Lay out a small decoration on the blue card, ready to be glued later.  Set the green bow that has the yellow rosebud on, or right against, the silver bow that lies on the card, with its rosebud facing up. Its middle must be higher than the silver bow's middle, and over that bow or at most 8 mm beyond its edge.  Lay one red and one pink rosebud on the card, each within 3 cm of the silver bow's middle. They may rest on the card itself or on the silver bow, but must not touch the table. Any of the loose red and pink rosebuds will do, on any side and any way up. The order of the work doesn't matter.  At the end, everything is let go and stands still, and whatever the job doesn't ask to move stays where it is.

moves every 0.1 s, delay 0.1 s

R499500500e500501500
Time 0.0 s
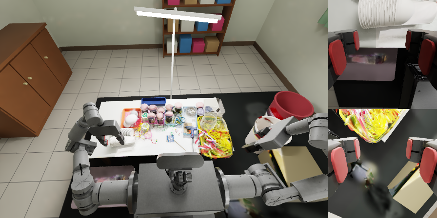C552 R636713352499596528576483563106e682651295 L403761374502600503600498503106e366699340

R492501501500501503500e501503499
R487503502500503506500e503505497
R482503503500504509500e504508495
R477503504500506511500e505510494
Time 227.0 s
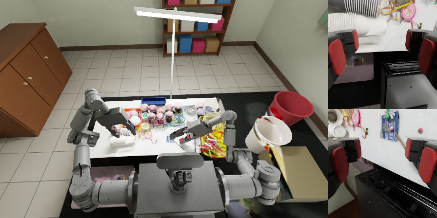C552 R523776388429570497570571504106e610741339 L427746386521598502598479503106e374686347

L512498504500500497500
L513498504
L513498504500500498500e511505505
L514497505500500497500e511507504
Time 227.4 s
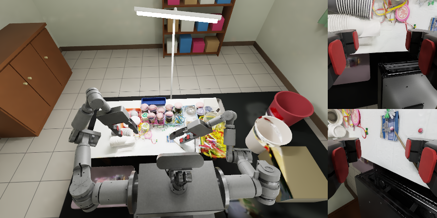C552 R523776388429570497570571504106e610741339 L433745389524597503597476502106e376686348

L513498504500500497500
L513498504500500497500
L509499503
L510499503500500499500
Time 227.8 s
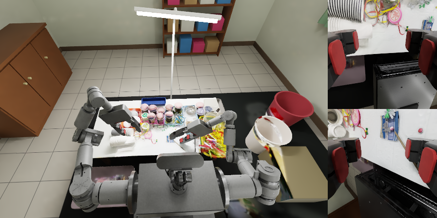C552 R523776388429570497570571504106e610741339 L438744390528596503596472503106e379687350

L512499504500500498500
L514499504500500497500
L513499504e510506503
L514499503500500498500e512507504
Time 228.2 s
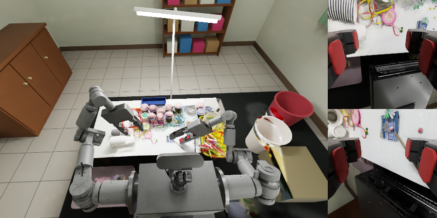C552 R523776388429570497570571504106e610741339 L443744392531595504595469503106e381687351

L514499504500500497500
L513500504500500497500
L510500503
L510500502500500498500
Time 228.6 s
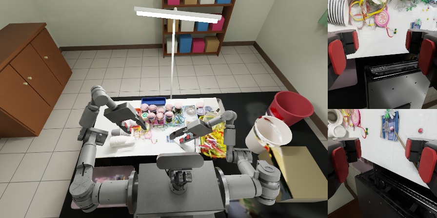C552 R523776388429570497570571504106e610741339 L448744394534594504594466503106e385689352

L512500503
L513500503500500498500e511506503
L514500503500500497500e512508502
L514501503500500497500
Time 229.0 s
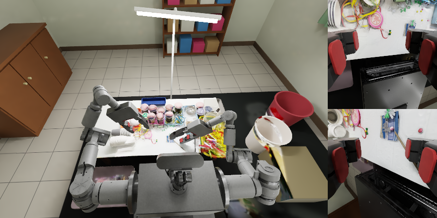C552 R523776388429570497570571504106e610741339 L454743395537593504593463503106e388690353

L514501503500500498500
L514500504500501498500
L510500503
L509500502500500498500
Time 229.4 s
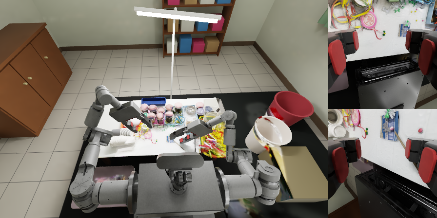C552 R523776388429570497570571504106e610741339 L459744397540592503592460502106e391692353

L512501502500500497500e510509501
L514502503e513509501
L514502503500500498500
L514501503500500497500
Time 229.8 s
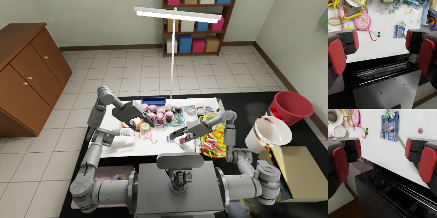C552 R523776388429570497570571504106e610741339 L464744398543590504590457502106e394694354

L514501503500500497500
L514501503500500497500
L509501502
L509501502500500498500e511506500
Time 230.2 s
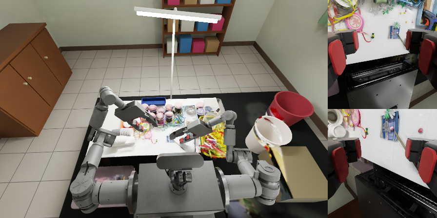C552 R523776388429570497570571504106e610741339 L469745400546589504589454502106e396696354

L512502502e513508500
L514503502500500498500
L514502502500500497500
L514502503
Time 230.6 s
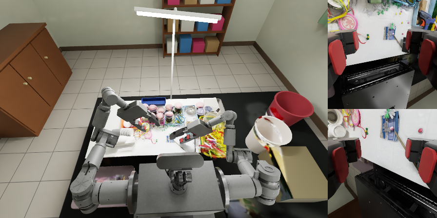C552 R523776388429570497570571504106e610741339 L475745401549587504587450502106e400698354

L514502503500500498500
L514502502500500497500
L509502501
L509502502500500498500e509505499
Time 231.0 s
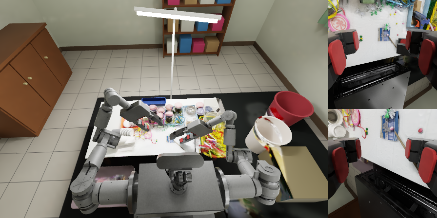C552 R523776388429570497570571504106e610741339 L480746402552585504585448502106e402700354

L512503502e510507499
L514503502500500498500
L514503502500500497500
L513503502500500497500
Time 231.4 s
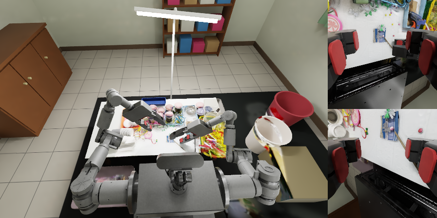C552 R523776388429570497570571504106e610741339 L485747403555583504583445502106e405702354

L513503502499500497500
L514503502
L510502501500500499500
L510502501501500498500
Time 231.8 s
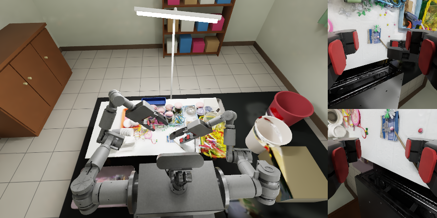C552 R523776388429570497570571504106e610741339 L491748404558581504581442503106e406704354

L512503502500500497500
L513504502
L514503501500500498500
L514503501500500497500
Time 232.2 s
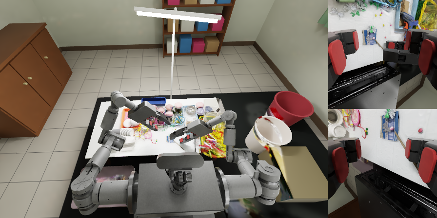C552 R523776388429570497570571504106e610741339 L496750405561579504579439503106e408706353

L513504502500500497500
L513504502
L510503501500500498500
L510502501e496502500
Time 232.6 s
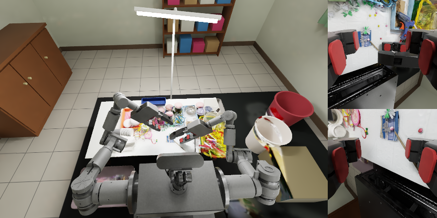C552 R523776388429570497570571504106e610741339 L501751406563577504577436502106e409708353

L512504501500500498500e496501500
L514504501500500497500
L513504502500500497500
L513504501
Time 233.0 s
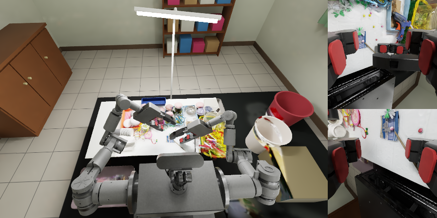C552 R523776388429570497570571504106e610741339 L506753407566575504575434502106e410710352

L513504501500500498500
L513504501500500497500
L509504501e496501500
L510504501500500498500e495500501
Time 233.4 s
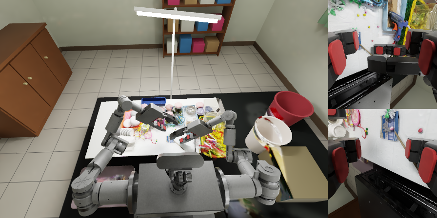C552 R523776388429570497570571504106e610741339 L512754407569573504573431502106e411712352

L512504500
L513504501500500497500
L512506501
L513505501500500498500
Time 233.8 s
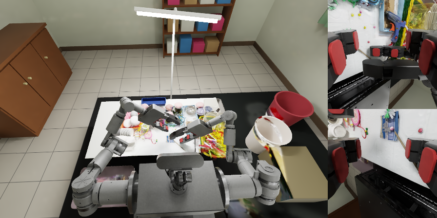C552 R523776388429570497570571504106e610741339 L516756408571570504570429502106e411713351

L513504501500500497500
L513505501e497501500
L509504501500500498500e494498501
L510503500
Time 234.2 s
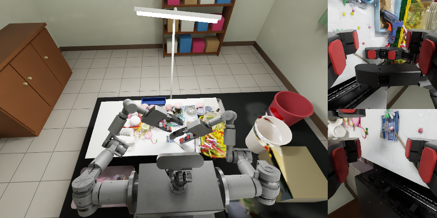C552 R523776388429570497570571504106e610741339 L522759407573568503568427502106e412715351

L511505501500500498500
L512505501500500497500
L513506500500500497500
L513506500500500497500e498501500
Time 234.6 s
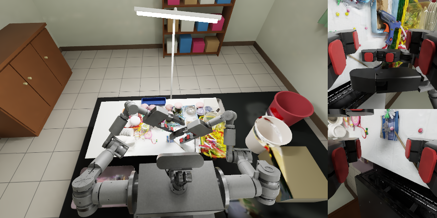C552 R523776388429570497570571504106e610741339 L526760409576565504565424502106e412716350

L513506500e497499501
L512505500499500498500
L509504501
L508504500500500498500
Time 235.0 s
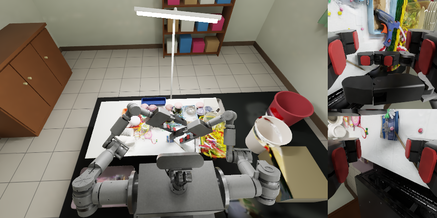C552 R523776388429570497570571504106e610741339 L531763409577564504564423502106e412717350

L508504500500500497500
L508505499500500497500
L507504500e495501500
L506504500500500498500e494498501
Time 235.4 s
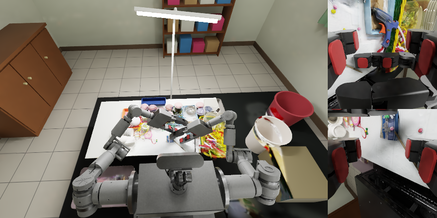C552 R523776388429570497570571504106e610741339 L535765409580560504560420502106e413719349

L506503499
L505503500500500498500
L504503500
L504503499
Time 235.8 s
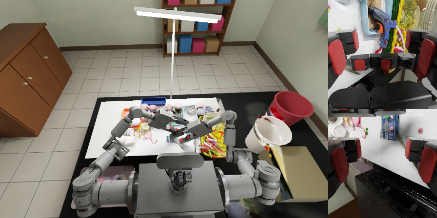C552 R523776388429570497570571504106e610741339 L536767409581559504559419502106e412719349

L504502500500500499500
L504502500e496497502
L503502500e495495503
L503501499
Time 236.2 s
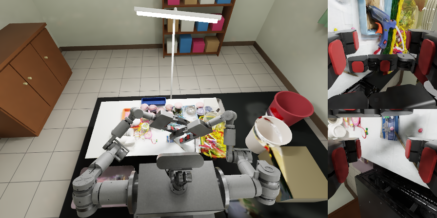C552 R523776388429570497570571504106e610741339 L539767408582557503557418502106e412720349

L502501500
L502501500
L502501500
L502501500
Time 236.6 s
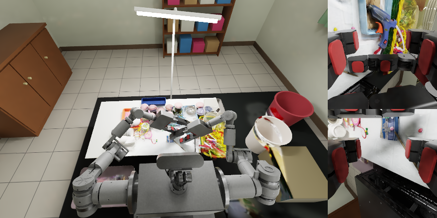C552 R523776388429570497570571504106e610741339 L539768409582557504557418503106e412719349

L502501500
L502501500e496495503
L502501500e496495503
L502501500
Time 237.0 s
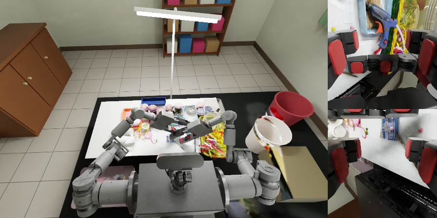C552 R523776388429570497570571504106e610741339 L541768408582557503557418502106e412718349

L502501501
L502501500
L502501500
hold
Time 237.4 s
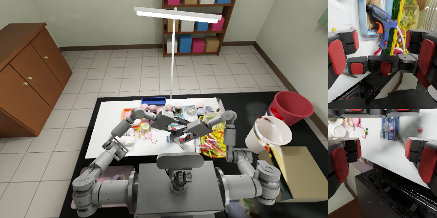C552 R523776388429570497570571504106e610741339 L541769409582557504557418503106e411718350

hold
Le496496502
Le496497502
hold
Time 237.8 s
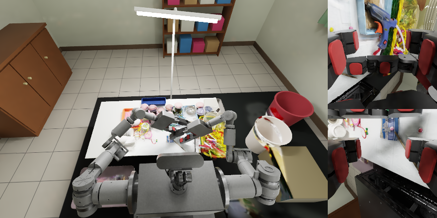C552 R523776388429570497570571504106e610741339 L542769408582557503557418502106e412717350

hold
hold
hold
R499501500 L499504500
R498501500 L498507500
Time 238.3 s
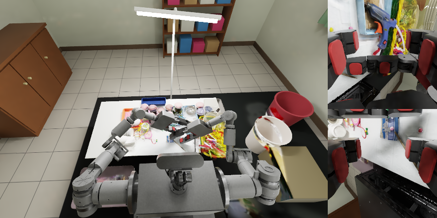C552 R523776389429570497570571503106e610742339 L541769409582557504557418502106e411717350

R498500499 L498507500
R499500499501500500500 L499504500500501499500
R499501500 L500504500
L500505499
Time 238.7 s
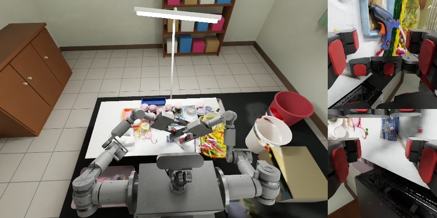C552 R523776389429570498570571504106e610742339 L540772409582557503557418501106e411718350

R500501501 L500505499
L500504499
R500501500 L500503499e495498501
R500502500 L500503499e494498502
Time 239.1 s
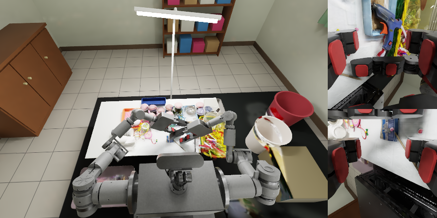C552 R523776389429570498570571503106e610742339 L541773409582557503556418502106e411719349

R500502500 L500503499
R500502500 L500503499
R499502500 L500502499
R499502501 L500502499
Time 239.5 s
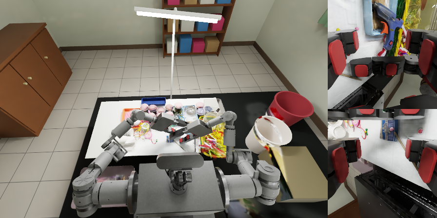C552 R523776389429570498570571504106e610742338 L541774408582557503557418502106e410719349

L500502498
L499502499
R500501500 L499502500
R500502500 L500502499
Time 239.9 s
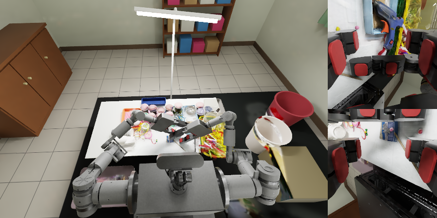C552 R523777389428570498570572504106e610742338 L541775408582557503557418502106e410719349

R500503500 L500502498
R500503500 L500502499
R500502500 L500502499
R500502501 L500502499
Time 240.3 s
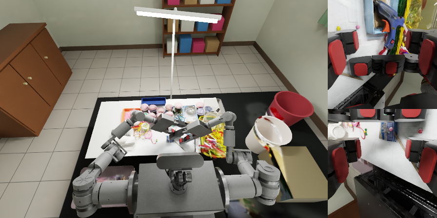C552 R522778389428570498570572504106e610743338 L541775407582557503557418501106e409720349

R500502500 L500502500e496497501
R500502500 L500502500e496497502
hold
hold
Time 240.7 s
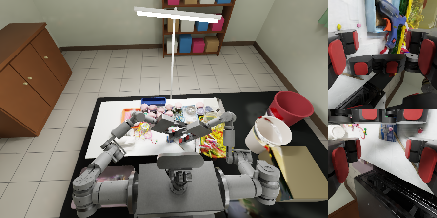C552 R522778389428570498570572504106e610743338 L541777406582557503557418501106e408720349

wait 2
R501501500 L500501499
R501501501 L500501499
R501501501 L500501499500499501500
R501502501 L500502498
L500502498
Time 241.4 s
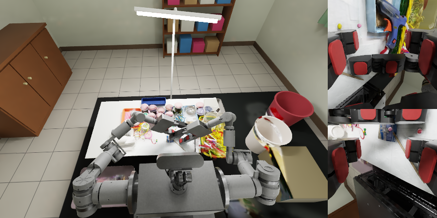C552 R522779389428570498569572504106e610743338 L541776406582557504557418501106e408720349

R501501501 L499501499
R501501501 L499502498
R501502501 L500502498
hold
